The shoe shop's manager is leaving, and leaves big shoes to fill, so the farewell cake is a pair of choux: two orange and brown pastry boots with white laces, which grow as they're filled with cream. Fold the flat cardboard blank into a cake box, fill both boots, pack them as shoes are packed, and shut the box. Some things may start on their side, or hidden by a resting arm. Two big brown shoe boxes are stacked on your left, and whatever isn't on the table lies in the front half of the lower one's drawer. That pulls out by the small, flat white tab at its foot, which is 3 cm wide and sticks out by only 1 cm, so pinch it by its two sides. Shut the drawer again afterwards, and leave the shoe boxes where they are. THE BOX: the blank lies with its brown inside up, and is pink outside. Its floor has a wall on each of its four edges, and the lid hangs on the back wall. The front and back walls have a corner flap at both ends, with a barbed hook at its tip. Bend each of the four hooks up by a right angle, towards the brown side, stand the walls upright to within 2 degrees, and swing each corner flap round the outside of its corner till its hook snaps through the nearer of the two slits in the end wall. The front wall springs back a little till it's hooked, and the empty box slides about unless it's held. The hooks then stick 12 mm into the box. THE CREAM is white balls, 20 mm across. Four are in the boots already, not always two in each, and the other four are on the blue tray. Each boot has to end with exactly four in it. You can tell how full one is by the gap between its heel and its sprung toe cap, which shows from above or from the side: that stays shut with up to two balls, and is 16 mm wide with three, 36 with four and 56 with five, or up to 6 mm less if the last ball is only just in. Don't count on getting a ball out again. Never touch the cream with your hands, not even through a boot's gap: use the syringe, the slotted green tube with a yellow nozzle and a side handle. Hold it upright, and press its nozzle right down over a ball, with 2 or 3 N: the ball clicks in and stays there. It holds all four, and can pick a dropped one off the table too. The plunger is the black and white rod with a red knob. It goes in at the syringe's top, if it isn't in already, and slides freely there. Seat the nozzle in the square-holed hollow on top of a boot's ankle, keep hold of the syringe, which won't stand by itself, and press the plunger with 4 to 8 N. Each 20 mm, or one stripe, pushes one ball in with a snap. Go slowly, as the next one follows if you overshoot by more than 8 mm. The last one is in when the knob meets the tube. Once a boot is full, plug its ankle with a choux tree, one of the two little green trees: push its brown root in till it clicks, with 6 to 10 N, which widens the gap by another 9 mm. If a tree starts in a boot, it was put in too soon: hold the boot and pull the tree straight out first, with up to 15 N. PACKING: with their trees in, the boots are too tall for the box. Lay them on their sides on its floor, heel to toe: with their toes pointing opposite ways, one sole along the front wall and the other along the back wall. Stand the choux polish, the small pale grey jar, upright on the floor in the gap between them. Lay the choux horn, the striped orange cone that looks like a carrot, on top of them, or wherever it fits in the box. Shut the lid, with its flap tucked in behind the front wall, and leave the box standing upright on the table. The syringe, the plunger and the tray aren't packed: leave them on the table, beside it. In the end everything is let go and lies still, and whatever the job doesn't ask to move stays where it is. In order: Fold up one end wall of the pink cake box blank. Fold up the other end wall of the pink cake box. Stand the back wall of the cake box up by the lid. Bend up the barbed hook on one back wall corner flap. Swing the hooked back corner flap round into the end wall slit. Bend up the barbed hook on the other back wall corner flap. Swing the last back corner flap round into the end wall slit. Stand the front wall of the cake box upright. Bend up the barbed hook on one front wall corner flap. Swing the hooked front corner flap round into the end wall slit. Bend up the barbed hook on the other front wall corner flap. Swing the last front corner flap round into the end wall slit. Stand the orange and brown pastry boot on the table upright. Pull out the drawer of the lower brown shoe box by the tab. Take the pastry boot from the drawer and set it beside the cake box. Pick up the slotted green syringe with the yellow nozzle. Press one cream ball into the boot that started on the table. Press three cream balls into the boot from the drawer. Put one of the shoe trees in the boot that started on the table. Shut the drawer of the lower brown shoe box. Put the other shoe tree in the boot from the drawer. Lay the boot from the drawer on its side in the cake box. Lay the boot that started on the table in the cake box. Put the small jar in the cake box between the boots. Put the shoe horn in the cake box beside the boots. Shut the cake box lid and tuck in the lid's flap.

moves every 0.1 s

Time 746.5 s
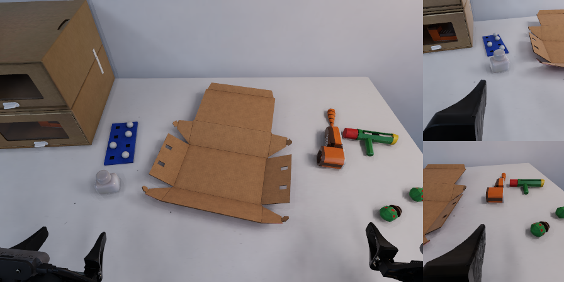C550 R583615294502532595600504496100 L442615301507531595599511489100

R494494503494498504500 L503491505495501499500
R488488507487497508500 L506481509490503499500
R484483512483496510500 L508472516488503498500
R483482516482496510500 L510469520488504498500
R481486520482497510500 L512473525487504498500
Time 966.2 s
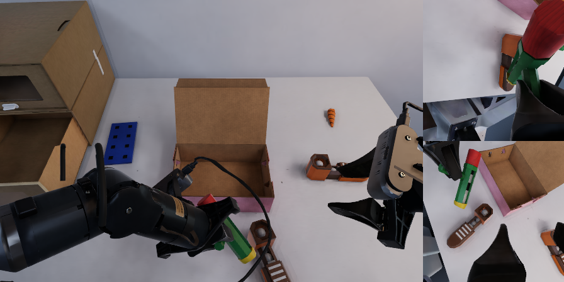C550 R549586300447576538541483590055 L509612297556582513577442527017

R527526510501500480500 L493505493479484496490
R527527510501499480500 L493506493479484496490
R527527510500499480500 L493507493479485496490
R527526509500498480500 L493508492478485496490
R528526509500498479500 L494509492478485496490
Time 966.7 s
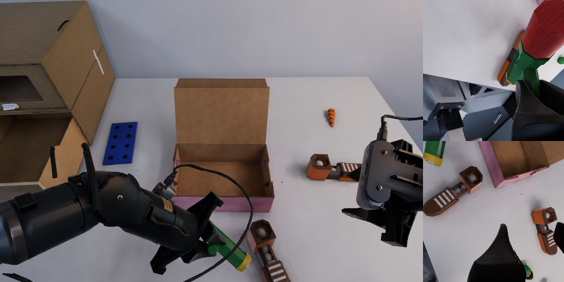C550 R558595303467588536531474591055 L505616296558581505565450557017

R528526509500497479500 L494510492478485496490
R528525510499496479500 L494512492477484497490
R527525510499496479500 L495513492476485497490
R527524509498495479500 L495513492476485497490
R527524509498495479500 L495512491476485496490
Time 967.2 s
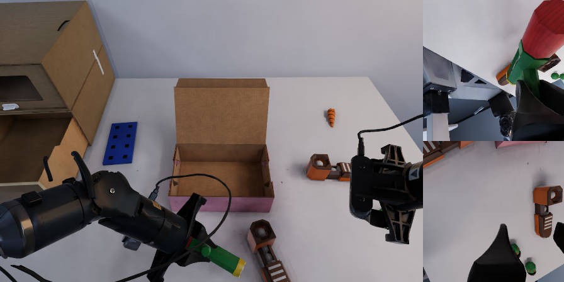C550 R568605306491595530517472594055 L500623295561579497547466581017

R527524509498494479500 L495511491476485496490
R527524509498493479500 L496511492476485496490
R527523509497492479500 L496511492477486496490
R527523509496491479500 L496512492477486496490
R526523508496490479500 L499519492483490496490
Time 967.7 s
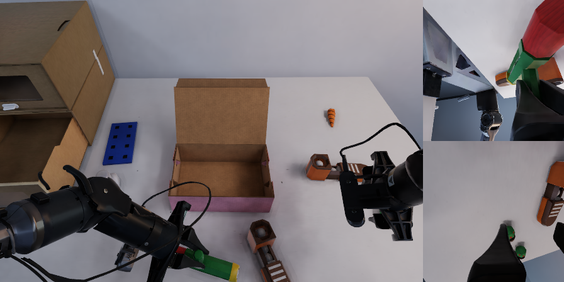C550 R577614309515596523499476597055 L496630293565575490527489596017

R526523508495490479500 L501525493488494497490
R526522508495489479500 L503524495493498497490
R526522509494489479500 L503520498496499497490
R518514506496492485500 L503511500497499497490
R517513506496492487500 L503504499497499498490
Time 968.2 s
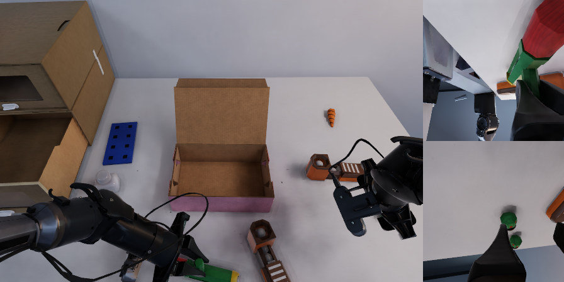C550 R585622312536591518482488598055 L496638291567573487524494597017

R516513505496492488500 L501502499497499499490
R516514505495492488500 L500502498497499499490
R512509503497494491500 L500502499497499500490
R510507503498495493500 L500502498497499500490
R509507502498495493500 L500502498497499500490
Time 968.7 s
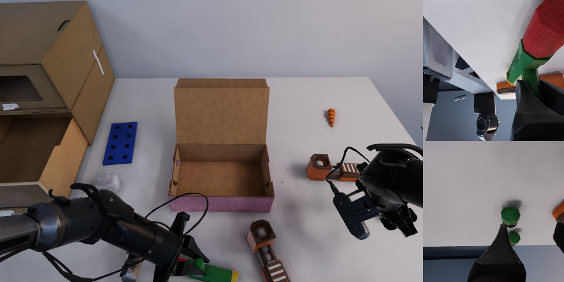C550 R589625314545588516474496596055 L496638291567573488524494597017

R509508502497495493500 L500502499
R509508502497495493500 L500502499497499499490
R509507502497495494500 L500502499497499499490
R509507502498495494500 L500502499
R508506501498495494500 L501502498497499500490
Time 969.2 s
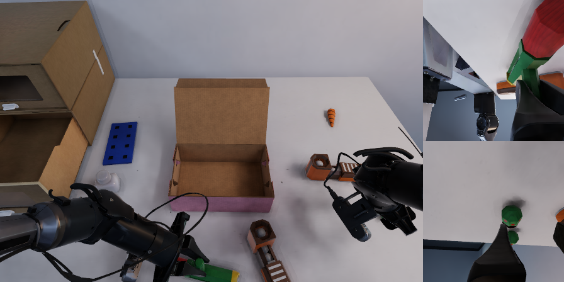C550 R591628315551585515468502595055 L496638291567573488524494597017

R507504500499497496500 L501502498497499500490
R504502500500498498500 L500502498497499500490
R503501500 L500502499
R503502499 L500502499
R503501499 L500502499
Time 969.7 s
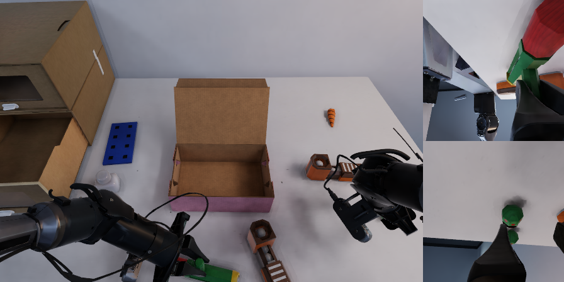C550 R592629316552584515467503594055 L496638291567573488524494597017

R503501499 L500502499
R503501499 L500502499
R503501499 L500502499
R503501499 L500502499
R503501499 L500502499
R503501500
R502500500
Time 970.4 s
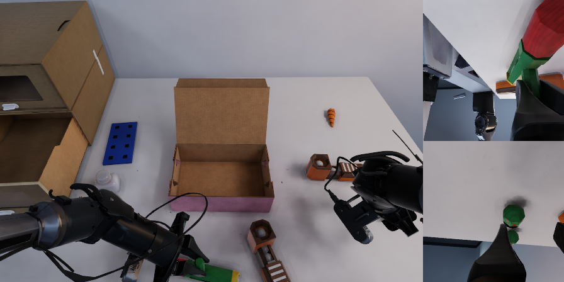C550 R592629315553584516466503594055 L496639291568572487523496597017

hold
hold
hold
R507510502500498499500 L500501499500501500525
R514521504 L500501499500501500525
R517527506500497500500 L493491501500501500517
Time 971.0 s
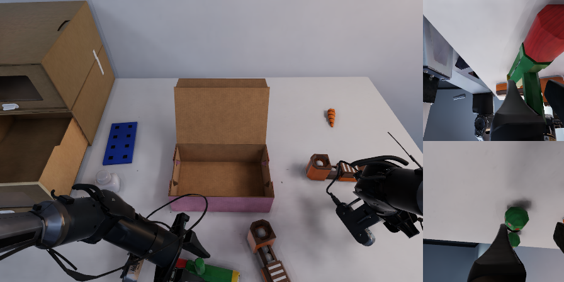C550 R595633316553583517465504593055 L496640291567573486523498597039

R517529507500496500500 L487480503
R514524506 L484471503
R510518506 L486466503502501498500
R507511504 L490471502502501498500
R503506502 L493473502502502498500
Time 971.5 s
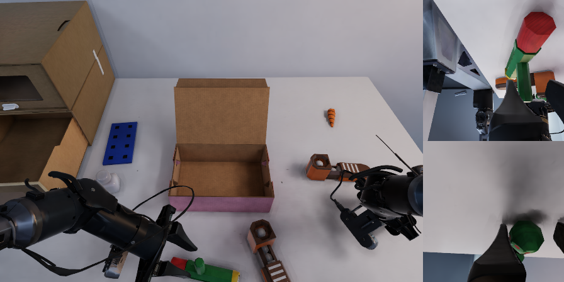C550 R600641318552583519462503592055 L489633292566574486522499598040

R502503500 L495475501502502498500
L495475501502502498500
L496477501502501498500
L497480501502501498500
L497481500502501498500
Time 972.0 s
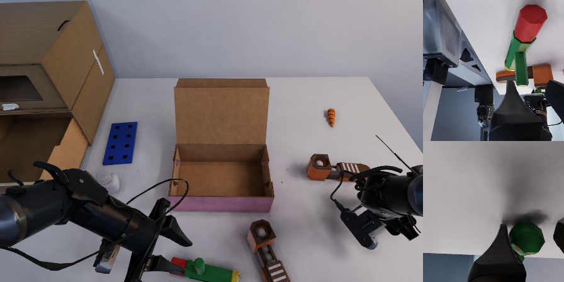C550 R600642318552583519461503592055 L487628293567573485522499597040

L498481500502501498500
L498481500503502498500
L498483501503502499500
L499486500503502499500
L500488500
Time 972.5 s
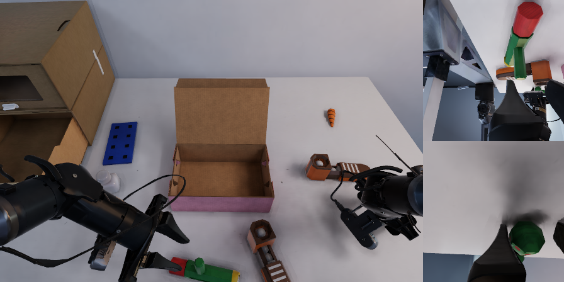C550 R600642318552583519461503592055 L487625293566573485523499597040

L500489500502501498500
L500489500502501498500
L501489500502501498500
L501490500503501498500
L501490500503501498500
L501490500503501498500
L501490500503501498500
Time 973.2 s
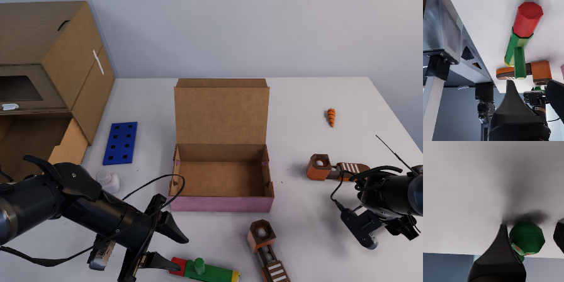C550 R600642318552583519461503592055 L486625293567573485523499597040

L501490500503501498500
L501492500
L501494500
L501497500
hold
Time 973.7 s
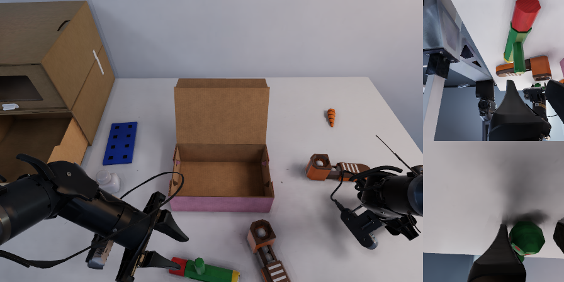C550 R600642318552583519461503592055 L486623293568572486523497597040

hold
hold
R500500500500501500464 L494501502507502504500
R500500500500501500464 L487502504514503507500
R498487501501500501479 L481505506520504510500
R498474500501500501489 L479507507522505512500
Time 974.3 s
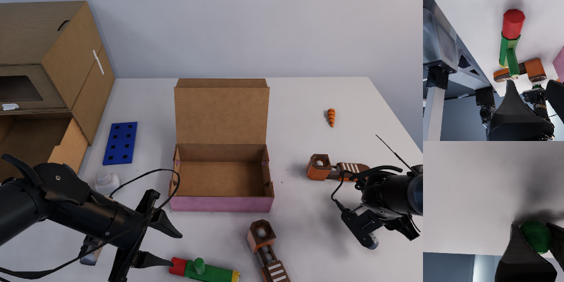C550 R601641317552583518462504593031 L483621295563578496527484595040

R497471503507502504489 L478510506521505512500
R495470508513505506489 L478511505521505512500
R494475512519507509490 L478510505521505512460
R492479514522509511490 L479510506522505513460
R491482513523510512490 L478509507521505513475
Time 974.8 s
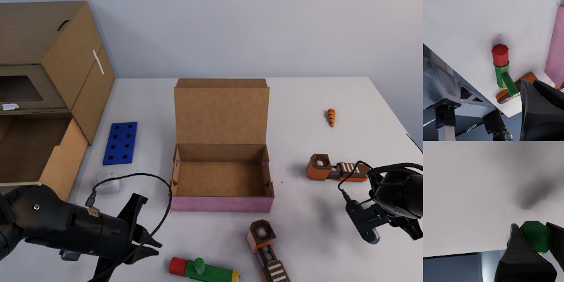C550 R599635318546585526472486595031 L474622298550585516538462585003

R491482514522509512490 L478509507520505512495
R491481514522508513490 L478509507519506512500
R491481514521508513490 L479508506519506512500
R491481514521508514490 L479508507520506512500
R491481515521508514490 L479507507520506512500
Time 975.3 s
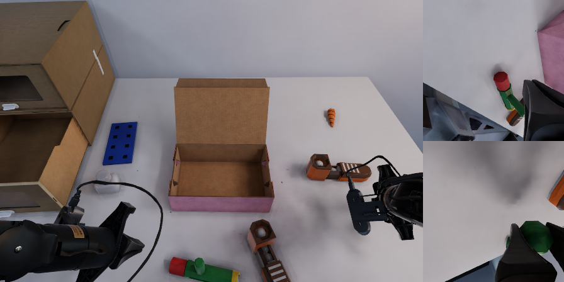C550 R598632320537584540491460591031 L466622300539585535550449570000

R491480514520508515490 L479507508519506512500
R490480514519509515490 L479506508519506512500
R490479514518508515490 L479506508518505512500
R491479514518509515490 L480505508518505512500
R491479513517508516490 L480505508518505512500
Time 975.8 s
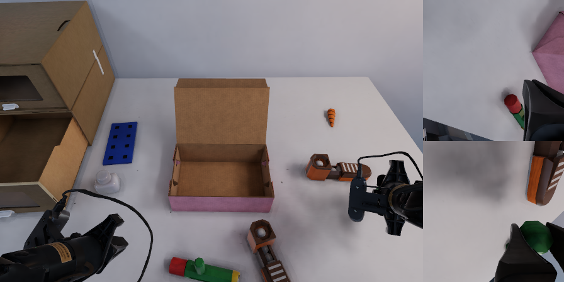C550 R595629323527581552514443581031 L458623302529580552564443552000

R490479513517508517490 L480504508518504512500
R490479513516507517490 L480504508517504512500
R490479513515508517490 L481504509517504511500
R490479513515508517490 L481503508516504512500
R490478512514508517490 L481503508514504513500
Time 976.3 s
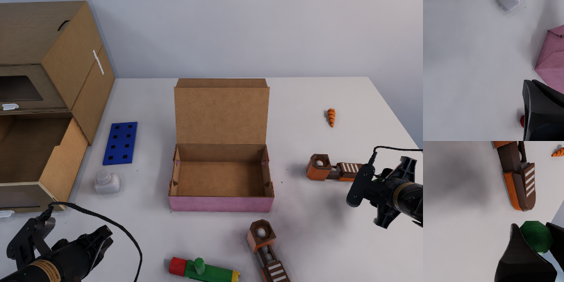C550 R593627326517577562539437567031 L450623304519571568575445537000

R490478512514507518490 L481503508512503514500
R490478512513507518490 L481503508511502513500
R490478512513507518490 L481503507511502513500
R490478512512507518490 L481503507511502513500
R491477512512507519490 L482503507511502513500
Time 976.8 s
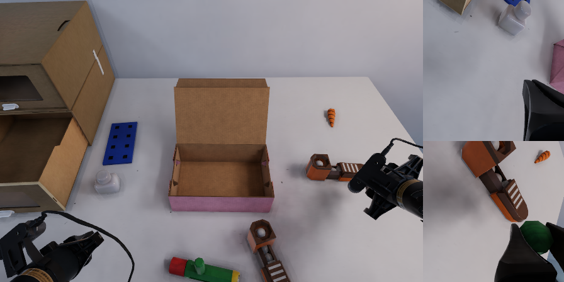C550 R591624329507572569560442555031 L441625306507564576584455530000

R490476512511507519490 L483502507511503514500
R490476512510507520490 L483502507507503514500
R490476512510506519490 L484503506504502513500
R490475513509506519490 L484504506501502513500
R490473514509505518490 L484507505499502512500
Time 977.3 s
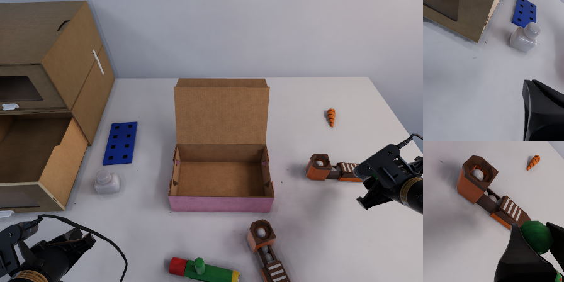C550 R588622331497568574581458542032 L433625308495559581591469528000

R490473514508505519490 L484507505499502512500
R490474514508504519490 L484508504499503512500
R490475514507504518490 L484507504498503512500
R490476513506504518490 L485507504498503511500
R491477513505504518490 L485507505497503509500
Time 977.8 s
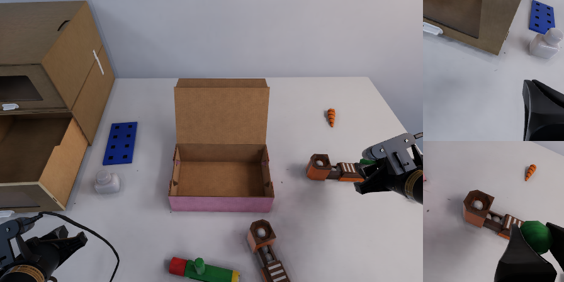C550 R585618334487562577593480532032 L424628310484559579594485530000

R491478513504504518490 L485507505496504507500
R491478513504504518490 L486507505496504506500
R491477512503503518490 L486506506496504505500
R493480510504501512490 L487504508497504504500
R495483508504500506490 L486504508497504504500
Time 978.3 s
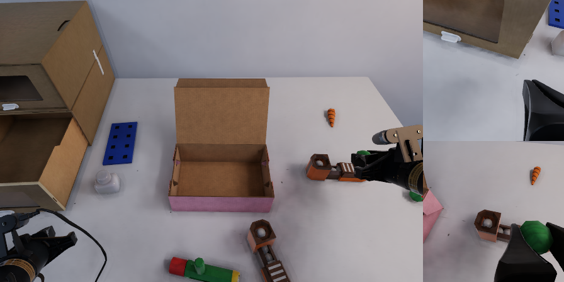C550 R583615336478558578597503525032 L416631311478562575595497531000

R497486506504499501490 L486504508497504504500
R498485506504499499490 L486504508498505504500
R498485506505499499490 L485504508498506502500
R498485506505499499490 L486503509499507501500
R498485506505498499490 L487504509499508500500
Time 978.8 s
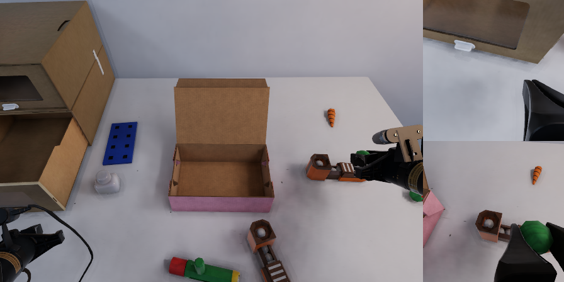C550 R583615336478558578597504525032 L409633313477565573596503527000

R498485506505499499490 L487504509499507500500
R498485506505499499490 L487504508499507500500
R498486506504499498490 L486505508499507500500
R498486506504499498490 L487505508500508499500
R498485506505499499490 L487505508501510499500
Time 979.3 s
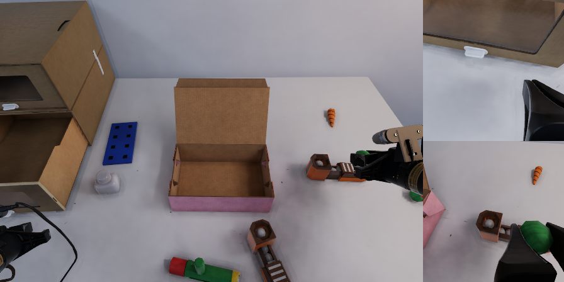C550 R582615336477558578597505525032 L401636314482567572598504521000

R499485506505499498490 L487505508501511498500
R498486506505499498490 L488505508502512498500
R498486506505499498490 L495503507502509498500
R499486506504499498490 L496503506502508498500
R499486505504499498490 L496503506502508498500
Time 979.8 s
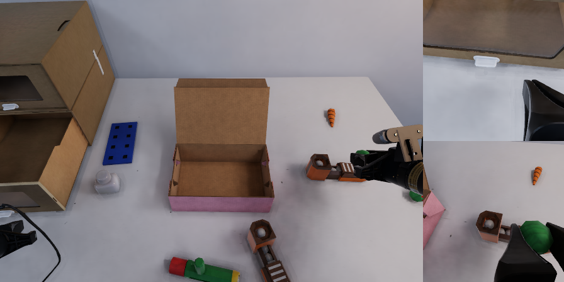C550 R582615336477558578597505525032 L396637316489567574599504511000

R498486505504499498490 L495503506502508498500
R499485506505499498490 L499502505501506498500
R499485506505499498490 L500502504501506497500
R499486506505499498490 L499503504502506497500
R499486506505499498490 L498503504502506497500
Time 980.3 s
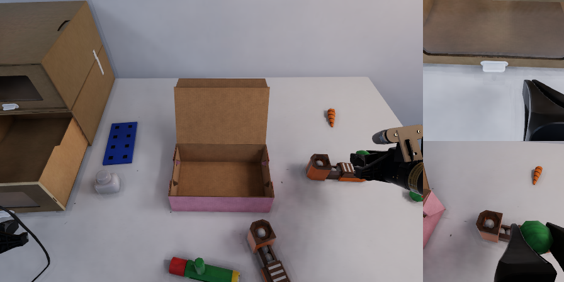C550 R582615336477558578597505525032 L393638316494566575600504505000

R499486506504499498490 L498503504502506497500
R499486506504499498490 L499503504502505497500
R498486506504499499490 L502502504502504497500
R499486506505499498490 L505502503501503497500
R499486506505499498490 L506501503501503497500
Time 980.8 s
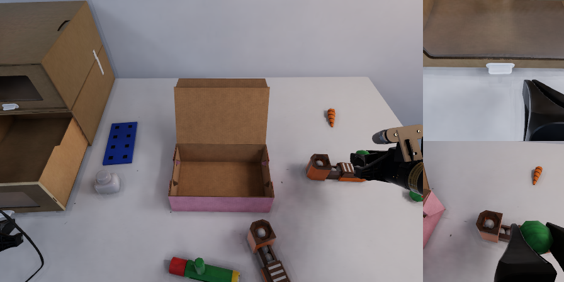C550 R582615336477558578597504525032 L391638317496566575600504502000

R499486506504499498490 L506501503501503497500
R499486506504499499490 L506501503502502497500
R499486506504499499490 L506501503502502497500
R499486506505499498490 L506502502502502497500
R498486506505499498490 L506502502501501497500
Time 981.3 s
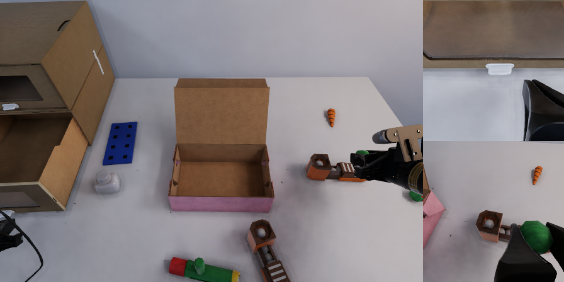C550 R582615337477558578597505525032 L391638317497566575600504501000

R498486505505499498490 L506501502501501497500
R498486505504499498490 L506501502501501497500
R498486505504499498490 L506501502501501497500
R498486505504499499490 L505501502501501497500
R499486505505499498490 L505501502501501497500
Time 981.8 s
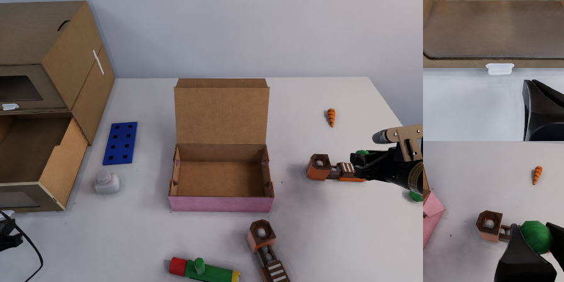C550 R582615337477558578597505525032 L391638317497566575600504501000

R499486506505499498490 L505501502501501497500
R500475507507498496490 L506501502501501497500
R501465508510498494490 L506501502501501498500
R500467507510499494490 L505501502501501498500
R500472506508499496490 L505501502501501498500
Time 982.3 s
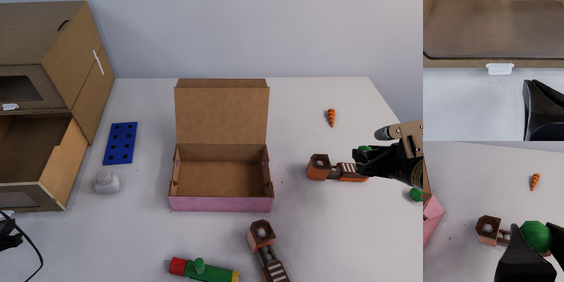C550 R583612337478556580597501526032 L391638317497566575600504501000

R499480505506499497490 L505501502501501497500
R499484505505499498490 L505501501501501497500
R500486504504500498490 L505501501501501498500
R499488504504500499490 L505501502501501498500
R499490504504500499490 L506501502501502498500
R499492504503500499490 L505501502501501497500
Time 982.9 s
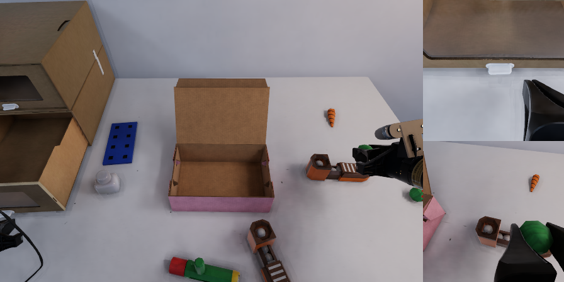C550 R583611337478556580597502526032 L391638317497566575600504501000

R499494503 L505501502501501497500
R498496502502500500490 L505501502501501498500
R498496502 L505501502501501498500
R498496503502499500490 L505501502501501498500
R498494503 L505501502501501497500
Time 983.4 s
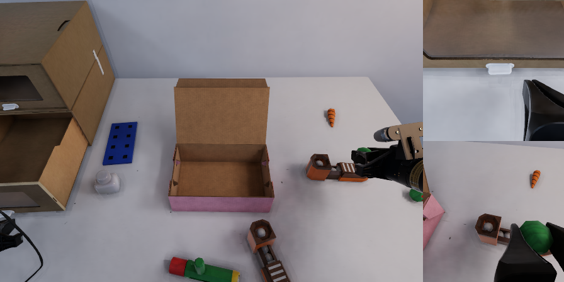C550 R583614337478557579597504525032 L391638317497566575600504501000

R498492503 L505501502501501497500
R497490503503499499490 L505501502501501498500
R497489503503499499490 L505501502
R498489503503499499490 L505501502501501498500
R498489503503499499490 L505501502501501497500
R497489504504498498490 L505501501501501497500
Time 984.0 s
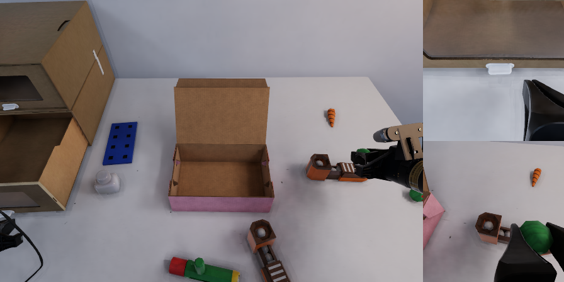C550 R583614337477558579597504525032 L391638317497566575600504501000

R498489504504499498490 L505501502501501498500
R498489504504499498490 L505501502501501498500
R498489504504499499490 L505501502501502498500
R498489504504499499490 L505501502501501497500
R498489503504499499490 L505501502501501497500
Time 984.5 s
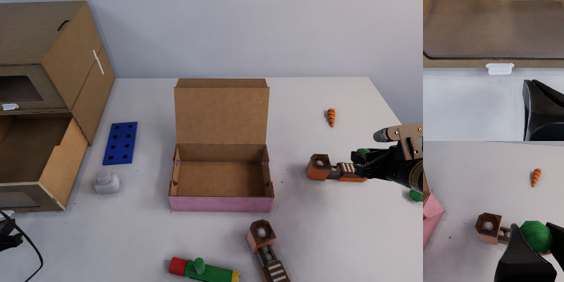C550 R583614337478557579597504525032 L391638317497566575600504501000

R497489503504499499490 L505501502501501498500
R497481503505498497490 L505501502501501498500
R498473503507498495490 L505501502501501498500
R498474503507498495490 L505501501501501497500
R498475504507499495490 L505501502501501497500
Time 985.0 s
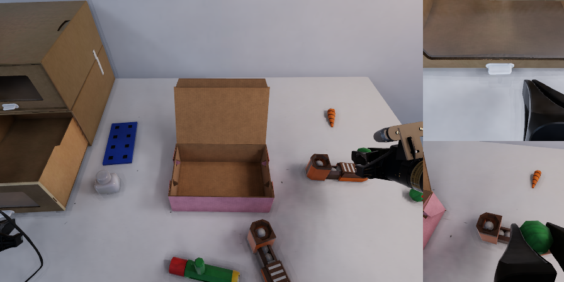C550 R582613337477557579597502526032 L391638317497566575600504501000

R499480505506499497490 L505501502501501498500
R499483505505499498490 L505501502501501498500
R499485505505499498490 L505501502501501498500
R500486506505500498490 L505501502501501497500
R500488506504500498490 L505501501501501497500
R500489506504500499490 L505501502501501498500
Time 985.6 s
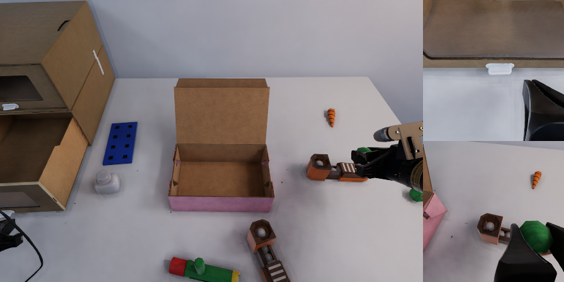C550 R582613337477557579597503526032 L391638317497566575600504501000

R500491506504500499490 L505501502501501498500
R499492505503500499490 L505501502501502498500
R500492505503500499490 L505501502501501497500
R499493504 L505501502501501497500
R499492504503500499490 L505501502501501498500
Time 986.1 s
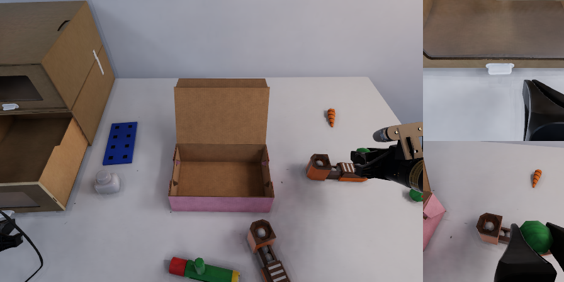C550 R582614337477557579597504525032 L391638317497566575600504501000

R499491504503499499490 L505501502501501498500
R499491504503499499490 L505501502501501498500
R499490504504499499490 L505501502501501497500
R499489504504499499490 L505501502501501497500
R499489504504499499490 L505501502501501498500
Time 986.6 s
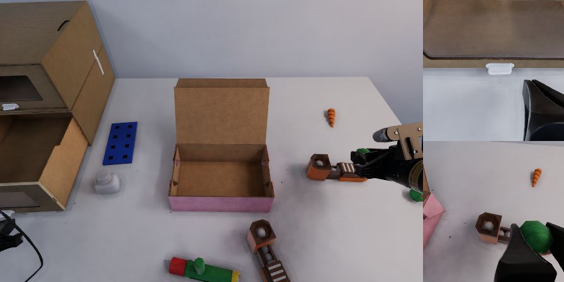C550 R583614337477558578597504525032 L391638317497566575600504501000

R498489503504499499490 L505501502
R498489503504499499490 L505501502501501498500
R498489503504499499490 L505501502501501497500
R498489503504499499490 L505501502501501497500
R498488504504499499490 L505501502501501498500
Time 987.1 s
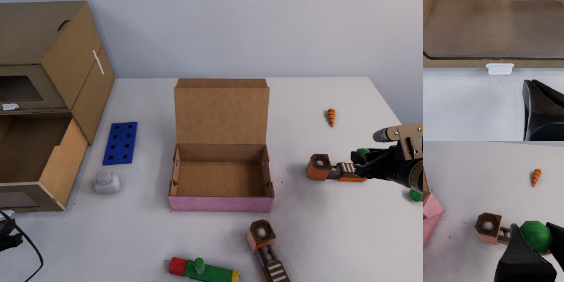C550 R583614337477557579597504525032 L391638317497566575600504501000

R498489503503499499490 L505501502
R498490503503499499490 L505501501501501498500
R498489503503499499490 L505501502501501497500
R498489503503499499490 L505501502501501497500
R498490503503499499490 L505501502501501498500
R498489503504499499490 L505501502
R498489503504499498490 L505501502501501498500
